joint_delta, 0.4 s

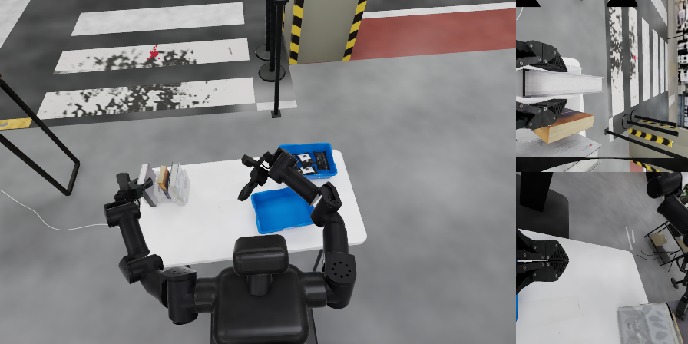R joints -72 -15 68 -59 -28 41 82, 488 64 225, -38 62 -69, 91 13 -39, 0. L joints -35 41 8 -62 10 41 -36, 649 569 190, 81 -4 -59, -5 -100 0, 49. Camera -168 0 1443, 55 -2 -84, -6 -100 -2

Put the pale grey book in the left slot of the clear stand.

L618533592305541620498501
